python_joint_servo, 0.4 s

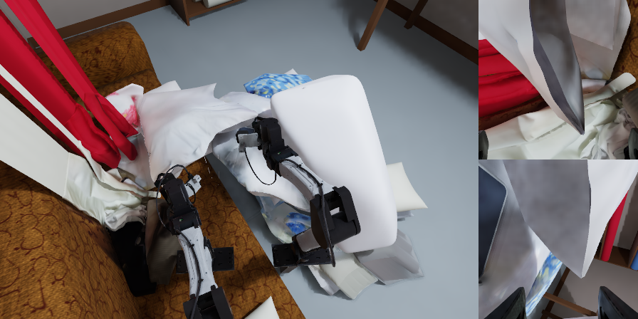R joints 20 84 56 3 9 -91, 438 -50 213, 90 15 -42, 39 16 91, 51. L joints 18 38 20 -12 -14 81, 244 298 138, 72 48 -49, -40 -28 -87, 96. Camera -146 49 975, 50 -2 -87, -6 -100 -1
right.servo_j([0.345, 1.466, 0.974, 0.060, 0.161, -1.595])
right.gripper.move(0.051)
left.servo_j([0.316, 0.663, 0.349, -0.212, -0.236, 1.421])
left.gripper.move(0.096)

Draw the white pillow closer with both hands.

right.servo_j([0.337, 1.474, 0.995, 0.100, 0.147, -1.607])
right.gripper.move(0.050)
left.servo_j([0.320, 0.687, 0.358, -0.194, -0.234, 1.438])
